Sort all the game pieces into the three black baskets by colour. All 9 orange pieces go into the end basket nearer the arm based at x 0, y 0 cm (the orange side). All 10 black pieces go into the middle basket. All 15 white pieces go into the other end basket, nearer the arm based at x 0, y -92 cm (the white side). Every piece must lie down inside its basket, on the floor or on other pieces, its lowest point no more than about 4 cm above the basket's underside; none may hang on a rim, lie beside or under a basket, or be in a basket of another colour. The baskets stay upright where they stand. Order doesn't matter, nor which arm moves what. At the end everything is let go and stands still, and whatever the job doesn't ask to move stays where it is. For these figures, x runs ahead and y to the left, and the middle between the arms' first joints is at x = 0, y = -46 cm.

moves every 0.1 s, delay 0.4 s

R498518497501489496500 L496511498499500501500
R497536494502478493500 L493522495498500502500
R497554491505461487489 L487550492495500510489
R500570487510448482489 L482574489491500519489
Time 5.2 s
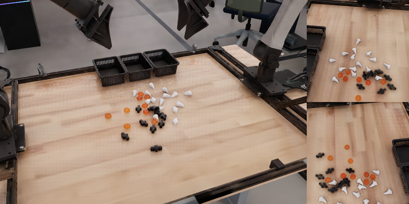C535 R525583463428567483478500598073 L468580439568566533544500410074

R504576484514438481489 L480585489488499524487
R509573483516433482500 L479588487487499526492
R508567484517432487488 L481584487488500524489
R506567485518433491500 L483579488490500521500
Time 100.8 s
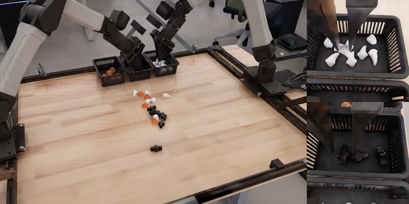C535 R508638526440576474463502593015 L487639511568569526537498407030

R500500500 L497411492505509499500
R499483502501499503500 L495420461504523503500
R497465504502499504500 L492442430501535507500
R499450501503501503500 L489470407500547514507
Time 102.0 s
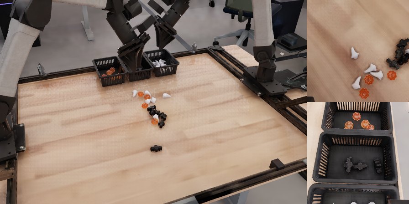C535 R509621521438575479465498594026 L487621471550584478461500408037

R526510434503525485500 L530511449516545508500
R520513445503523489500 L520515466513531505500
R514517455502521491500 L512520478510520504500
R508520474502517494500 L503514495507510503500
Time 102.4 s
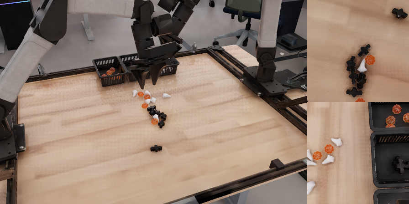C535 R515622492449585484472501596033 L500624444520593468413501450044

R505523487502514495500 L500507508505504501500
R502514498502511498500 L500501511504502500500
R499505501502507501500 L501499510503501499500
R497500501501505502500 L501499509503501499500
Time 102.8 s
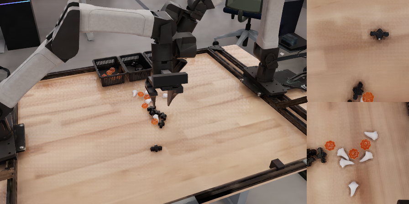C535 R520626470458590491484502599033 L508629428504596473402499482044

R498499501501503502500 L501499509
L501499507
L501499505
L501499502
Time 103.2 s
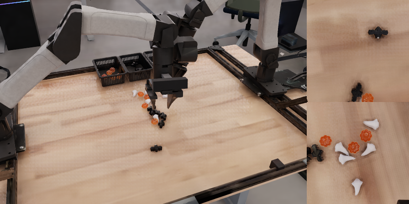C535 R521630468461592496493502600033 L508631428502597475401498483044

hold
hold
hold
R499498499
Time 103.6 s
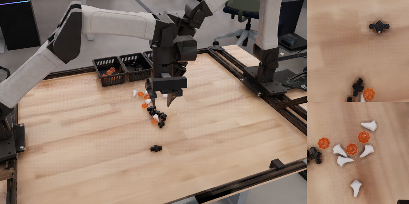C535 R521630469460592497494501600033 L508631430503597477401499484044

hold
hold
hold
hold
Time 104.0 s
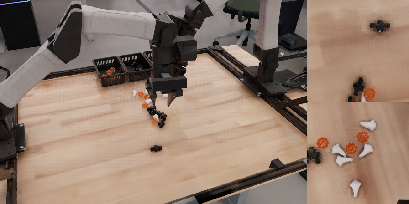C535 R521631469460592498495501600033 L508631430503597477401499484044

R490496499500499502500 L501497494
R481493498499499503500 L502495488499499498500
R474499498499498503500 L503499485
R469506498499498503500 L505501480500499497500
R480525499500498500500 L507508481500499496500
R491539500500498497500 L508514484500499496500
R496537501500498497500 L508516492500498496500
R499532501500498497500 L508514497500497496500
R499524501 L507512499500497496500
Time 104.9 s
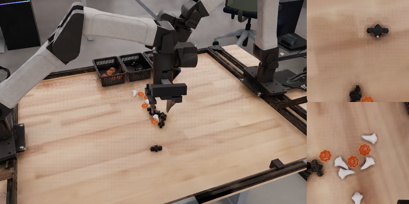C535 R515631467457590497495501600033 L507635427501597477401497485044

R496518501 L505512498499498498500
R497515501 L504509500
R500514500500499499500 L504507501
R501512501 L502506500
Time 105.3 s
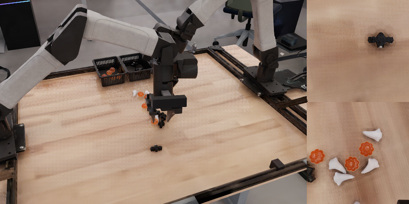C535 R514640467460591497494500600033 L508642424501597477401498485044

R502511501 L501506499
R502510502 L500506498
R503510502 L499506498
R503510502 L499506498
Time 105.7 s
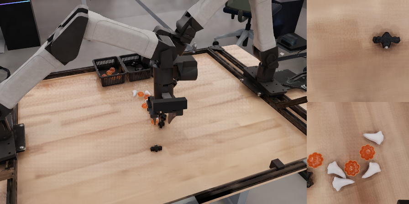C535 R513642467458591497494500600033 L509643424504597477401500485044

R504510502 L499506498
R504509502 L499506498
R502505501 L499504498
hold
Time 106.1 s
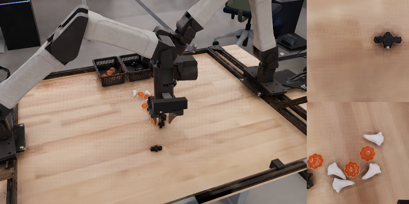C535 R513642467457590497494501600033 L509643424504597477401501485044

hold
hold
hold
hold
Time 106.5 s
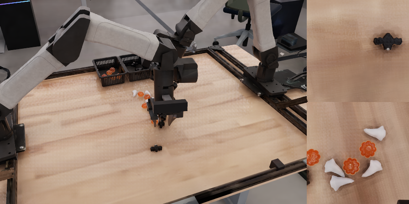C535 R514645467460592497494500600033 L509645424503597476401499485044

hold
hold
R499499500500500501467 L500499500501501499460
R499499500500500501467 L500499501501501499460
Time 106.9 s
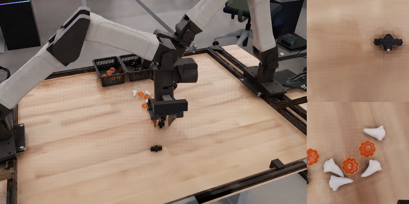C535 R514645468460592498494500600033 L509645424503597476401499484044

R499499500500500500480 L500499501501501500471
R500499500500500500485 L500497501501500500492
R500499500500500500485 L500497501501500500493
R500499500500500500485 L500497501501500500493
L500497502501500500493
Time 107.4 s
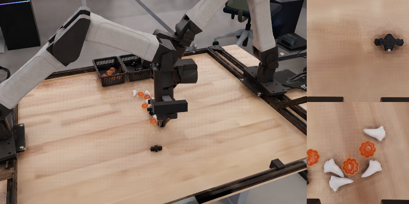C535 R514645468460591497493500600016 L509646424503597476401499484008

L500497501
L500497501
L500497501
L500497501
L501497500
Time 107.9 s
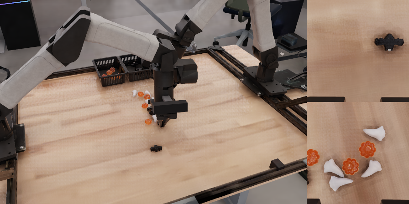C535 R514645468460591497493500600016 L509646424503597476401499484007

L501497500
L502497500
L502497500
L502498500
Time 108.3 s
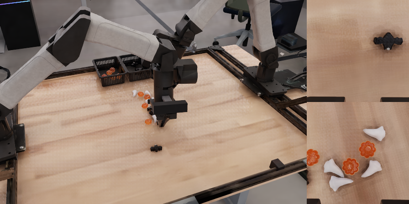C535 R514645468460591497493500600016 L508646424502597477401499484007

L501498500
hold
hold
R498481500499500502490
R497462499499500503490
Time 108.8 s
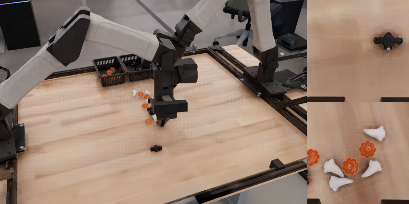C535 R514645468460591497493500600016 L509645424503597477401499484007

R499440503499499505490 L502478502500500497493
R500423506498497507490 L503456503500501496494
R500434530498493511490 L499437510498495496493
R503454552499489513490 L496426517496489496494
R504478571500485515490 L483440540492476497493
R504492576501481516490 L471461559487465499493
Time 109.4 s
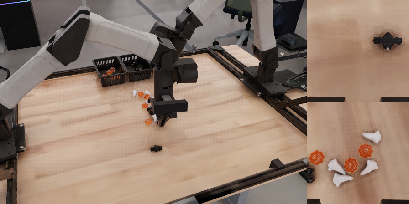C535 R513635468458591497493501600016 L509644424503597477401499484007

R494497573499477519490 L463487572483454500493
R483493569498474522490 L466502576481447497494
R482512553497475521490 L472503572482444492494
R485537536496477517490 L481498567484442487494
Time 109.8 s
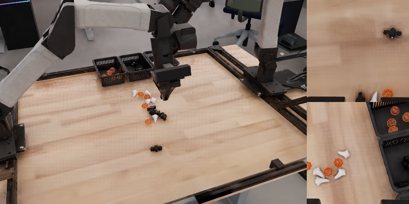C535 R512619487445583493489501599016 L510622433516596476405508471007

R488547514497482512490 L489490568488441482493
R490548499498486508490 L494486572491441478494
R491534493500490507490 L492486579496442478493
R490522496502494507490 L490489585500443479493
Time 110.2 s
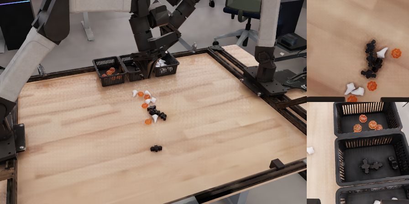C535 R512621514434573482476502597016 L495621461531592475436501423007

R491511497502496506514 L491517581500449484493
R494507498501498504512 L493545573500456488493
R496503496500498503512 L499559550499470492493
R499501495 L505569530498483495493
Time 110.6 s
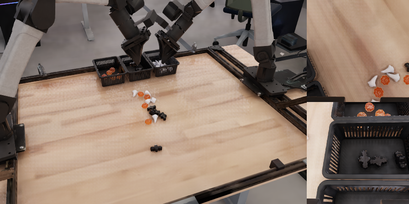C535 R511636516434570472465504594016 L488618485555583497492502400007

R499480497501498502500 L507563512497492498493
R498458499502499504500 L506550505498496499493
R506441494502505500500 L504531504499498499515
R513428491503512498500 L504522503500499499515
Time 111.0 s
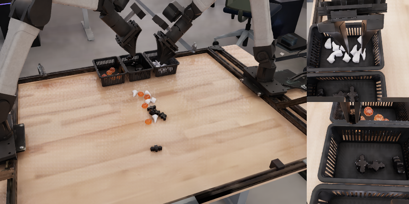C535 R509636517431567472464501593028 L483624507561576524534502406007

R539452476502527489508 L502518500499499500514
R564483460500539481508 L500517498
R578512454496544476509 L499494497498499501500
R581525459494546474500 L499469498500500500500
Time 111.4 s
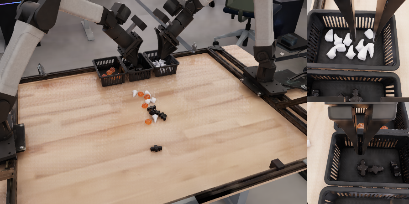C535 R509626517430567474465500594027 L484634509561575526538501408016

R561522476496539480500 L501450487500510501500
R544515486498530486500 L503433477500520501500
R527510495499520492500 L508456452498540506508
R517508499500513495500 L511489427495555512508
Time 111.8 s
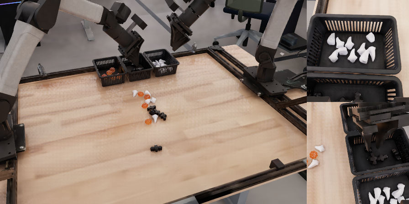C535 R524615503434575494490500600037 L485633509561574527539501408022

R512507500500508496500 L508521412494565518511
R509506499500505497500 L504540406494569522505
R508506498500503498500 L497548413496570523509
R507505498 L490545421500570523505
